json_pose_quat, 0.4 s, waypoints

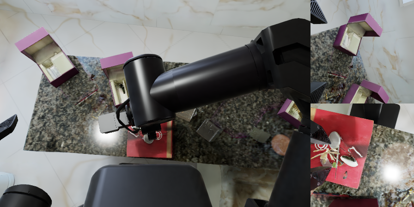R 261 14 59, 0 0 -100, 96 29 0, 44. L 271 432 184, 75 -33 -58, -41 -91 -2, 103. Camera 143 -13 742, 29 2 -96, 7 -100 0
{"right": {"position": [0.261, 0.014, 0.059], "rotation": [0.001, 0.597, 0.802, 0.001], "gripper": 0.044}, "left": {"position": [0.271, 0.432, 0.184], "rotation": [0.089, 0.867, -0.190, 0.451], "gripper": 0.103}}

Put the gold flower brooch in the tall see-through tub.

{"right": {"position": [0.261, 0.014, 0.051], "rotation": [0.001, 0.594, 0.805, 0.000], "gripper": 0.000}}
